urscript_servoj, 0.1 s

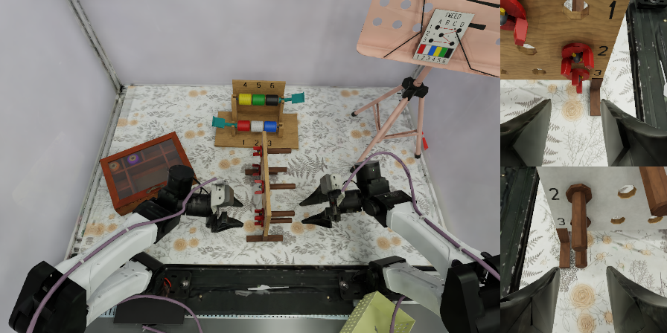R joints 13 65 29 -20 -70 -53, 171 -106 132, -3 96 -27, 100 3 -1, 45. L joints -29 57 24 0 55 27, 161 71 138, 4 -95 -31, -100 -4 0, 51. Camera -125 44 896, 50 0 -87, 1 -100 1
servoj([0.2307, 1.1260, 0.5064, -0.3470, -1.2304, -0.9209]) # right
rq_move(123) # right
servoj([-0.4977, 0.9942, 0.4154, 0.0073, 0.9535, 0.4723]) # left
rq_move(105) # left

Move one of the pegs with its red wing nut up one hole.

servoj([0.2365, 1.1016, 0.4745, -0.2405, -1.2303, -0.8910]) # right
rq_move(124) # right
servoj([-0.4898, 1.0260, 0.4287, 0.0599, 1.0079, 0.3598]) # left
rq_move(103) # left
